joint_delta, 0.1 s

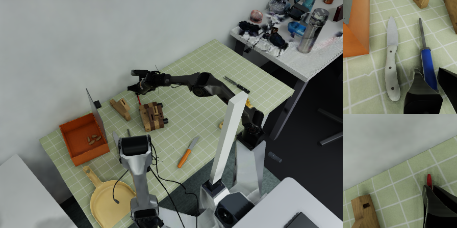R joints 27 144 -119 -19 38 66, 566 -59 30, 56 6 -83, -36 -88 -31, 6. L joints -33 101 -16 -13 -40 2, 285 161 19, 68 -25 -69, -35 -94 0, 32. Camera -321 443 1147, 47 -39 -79, -64 -77 0

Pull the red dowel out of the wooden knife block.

R494500498498486499494 L500500500500500500499
